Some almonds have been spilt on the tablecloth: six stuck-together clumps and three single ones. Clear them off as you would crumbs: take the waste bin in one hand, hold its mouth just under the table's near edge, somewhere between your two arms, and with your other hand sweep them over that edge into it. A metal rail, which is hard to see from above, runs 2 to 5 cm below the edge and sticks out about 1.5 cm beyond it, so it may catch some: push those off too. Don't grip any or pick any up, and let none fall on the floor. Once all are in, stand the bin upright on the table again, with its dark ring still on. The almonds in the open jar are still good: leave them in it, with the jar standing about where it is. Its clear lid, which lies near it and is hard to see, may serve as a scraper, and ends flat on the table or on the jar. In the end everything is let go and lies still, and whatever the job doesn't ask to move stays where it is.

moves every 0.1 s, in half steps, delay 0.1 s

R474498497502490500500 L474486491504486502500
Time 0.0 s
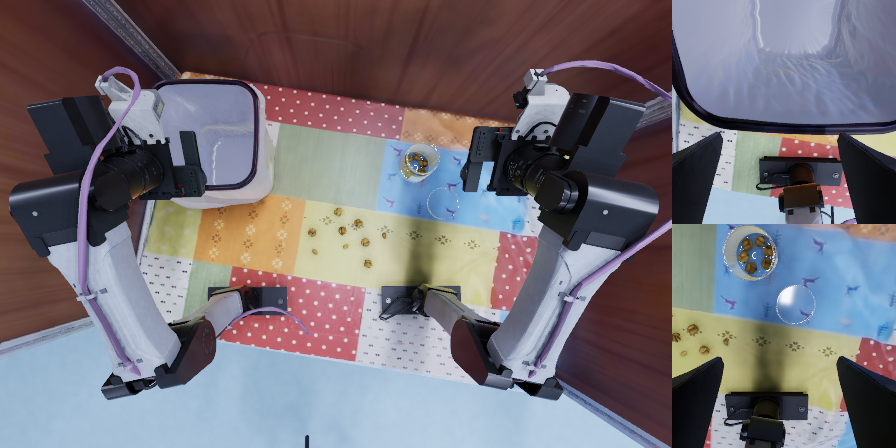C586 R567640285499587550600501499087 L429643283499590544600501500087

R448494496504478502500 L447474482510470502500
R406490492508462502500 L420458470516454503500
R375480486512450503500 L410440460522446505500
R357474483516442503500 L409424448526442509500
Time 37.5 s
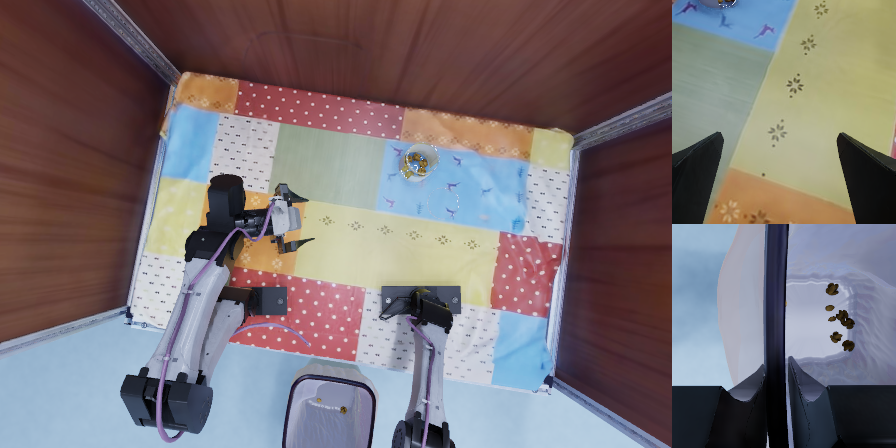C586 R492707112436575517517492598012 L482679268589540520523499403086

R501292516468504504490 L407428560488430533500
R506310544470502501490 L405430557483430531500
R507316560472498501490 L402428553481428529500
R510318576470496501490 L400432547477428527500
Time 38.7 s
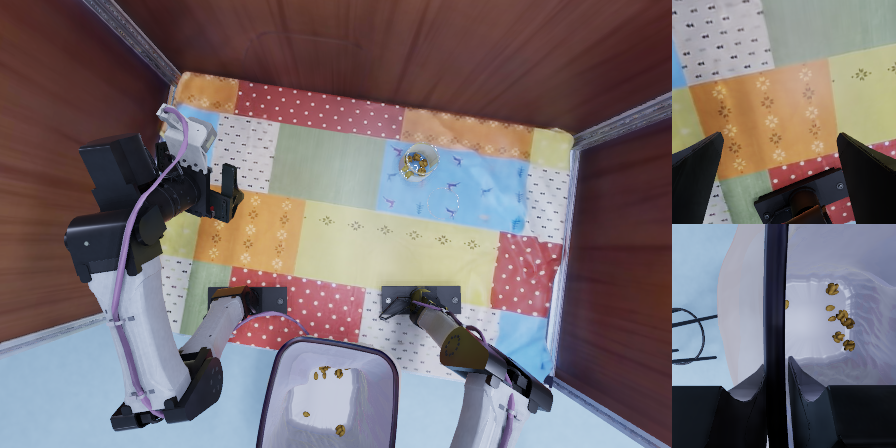C586 R493639163432573504521514597012 L442649281523584550595490472086

R512510668513496487490 L395454519477436529500
R504512666515504487490 L423468516487454525500
R497512658515512487490 L449482512495472518500
R485516653515518485490 L470492505499486514500
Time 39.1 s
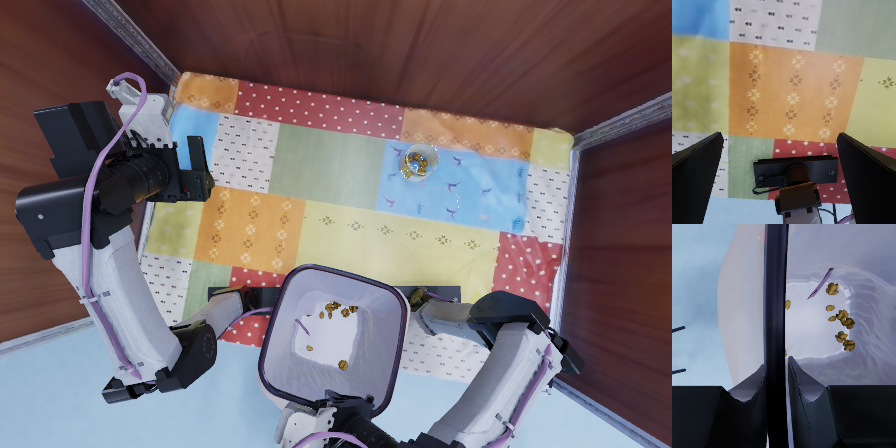C586 R493638195436574519533504594012 L431644282505589544600497496086

R477518651515520485490 L478492505500490510500
R471518650515522485490 L482492507500494510500
R469518648515524487490 L482492507500494508500
R466530630513520485490 L486494507500496508500
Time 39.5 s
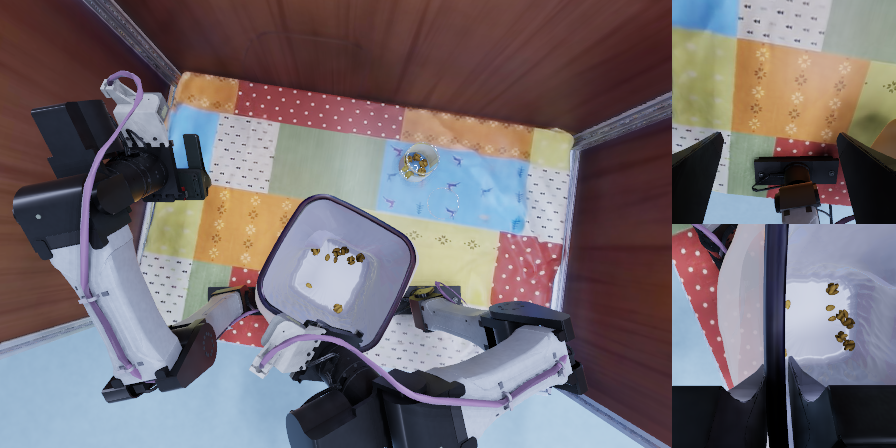C586 R488638225446574541554493584012 L430644283502589545600499499086

R465540614511518485490 L490500502
R472564585507512488490 L496500502
R477584569505508488490
R486592547503506488490
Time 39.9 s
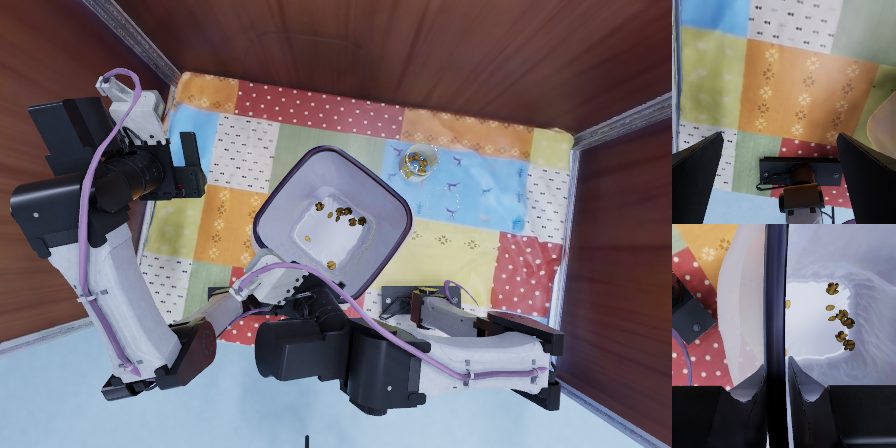C586 R483644241455573552564486576012 L429644283499590545600501500086

R492590534503506488490
R495572518502504492490
R498556510
R502546506
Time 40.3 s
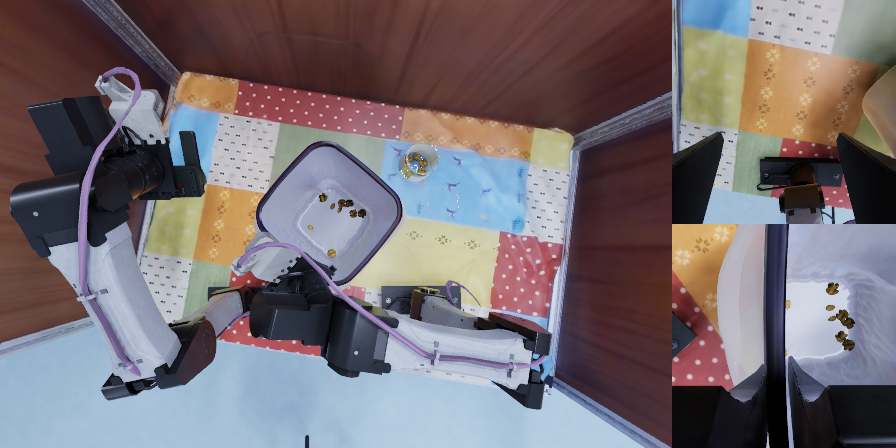C586 R481657246460574554566482573012 L429643283498590545600502500086

R502542504
R504528504
R506514504
R504506504
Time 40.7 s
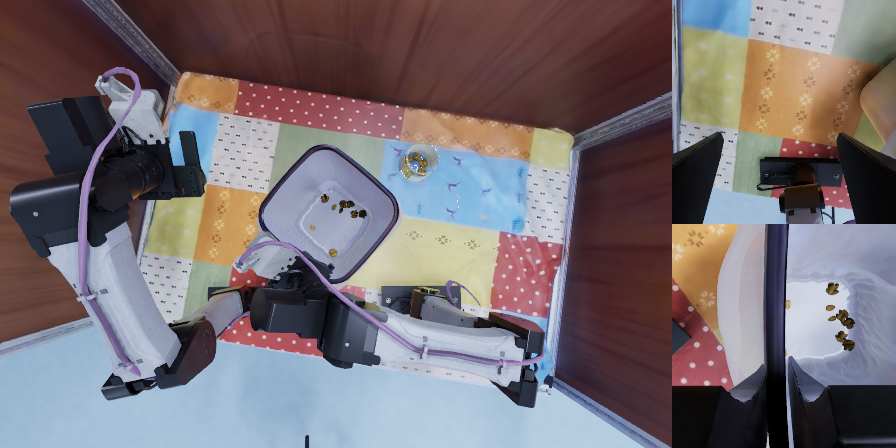C586 R481661247461575554565481573012 L429643283498590545600502500086

R506506502
R506506502
R506506502
R504506502
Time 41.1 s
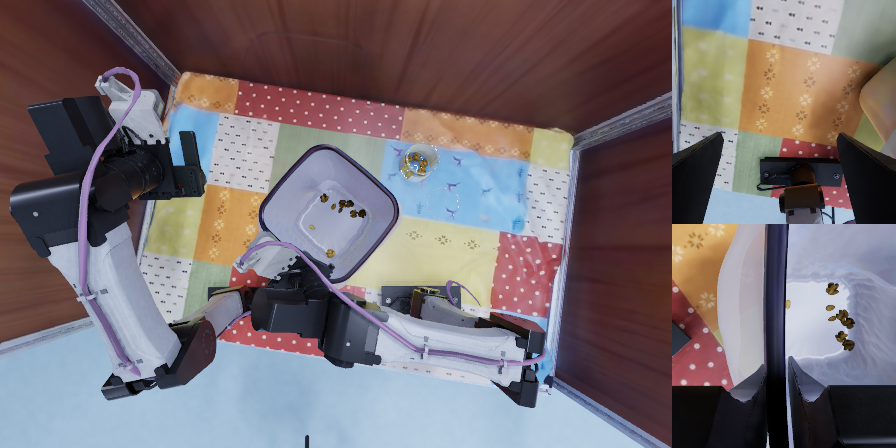C586 R481661247461574555566481573012 L429643283498590545600502500086

R504504502
R502504500
R500504500
R500504500
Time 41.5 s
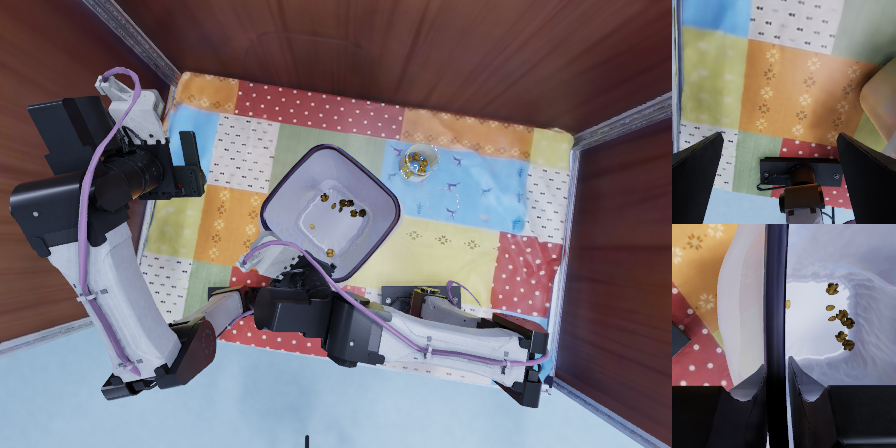C586 R482661247460574555566481573012 L429643283498590545600502500086

R500504500
R500504498
R500504498
R500504500
R500504500
R500504500
R500504500
R500504500
R500504500500500498540
R500504500500500498540
R498504496498500500539
R496504492494500502512
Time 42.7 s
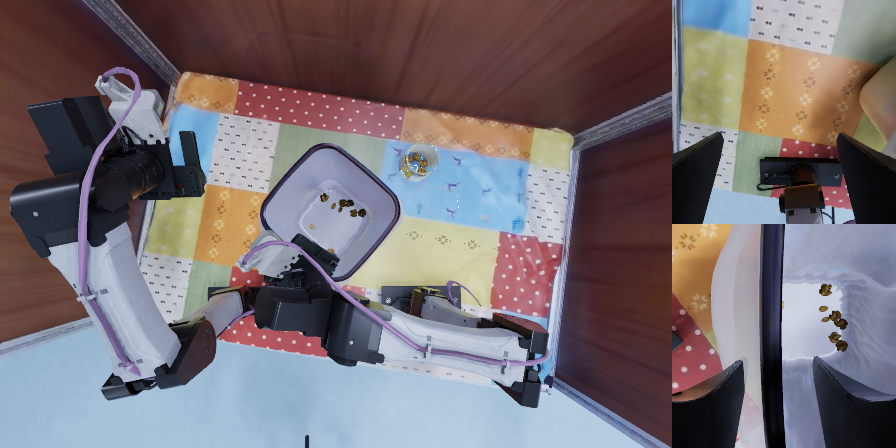C586 R482661248461573557565478573055 L429643283498590545600502500086

R496504490494500502506
R496502490494500502500
R496502490494500502500
R496502492494500502500
